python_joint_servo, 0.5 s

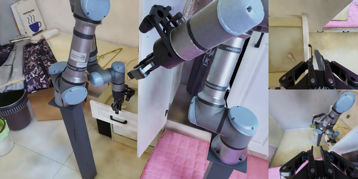R joints 83 -66 -93 -113 45 93, -242 -83 628, 12 70 -71, 99 -17 0, 30. L joints -124 -112 -157 -6 87 56, 119 183 22, -10 1 -99, -99 0 10, 34. Camera -686 -273 974, 70 30 -65, 40 -92 0
right.servo_j([1.441, -1.148, -1.630, -1.975, 0.790, 1.623])
right.gripper.move(0.030)
left.servo_j([-2.160, -1.957, -2.744, -0.100, 1.519, 0.976])
left.gripper.move(0.034)

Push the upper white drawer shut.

left.servo_j([-2.157, -2.188, -2.734, 0.120, 1.518, 0.978])
